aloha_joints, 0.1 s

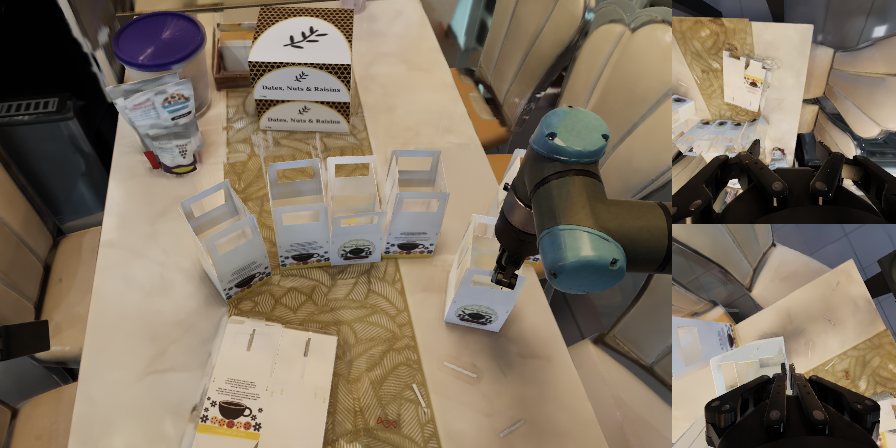R joints 77 -88 110 -113 -90 -72, 497 -268 193, 1 0 -100, -86 51 -1, 7. L joints 72 -126 111 -104 -83 -15, 376 343 436, 48 -1 -88, 1 100 -1, 88. Camera 130 50 902, 58 -9 -81, -15 -99 0
[1.259, -2.202, 1.945, -1.810, -1.444, -0.266, 1.00, 1.341, -1.538, 1.920, -1.970, -1.575, -1.250, 0.08]

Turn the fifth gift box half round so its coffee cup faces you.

[1.259, -2.202, 1.945, -1.810, -1.444, -0.266, 1.00, 1.388, -1.513, 1.891, -1.963, -1.579, -0.757, 0.08]
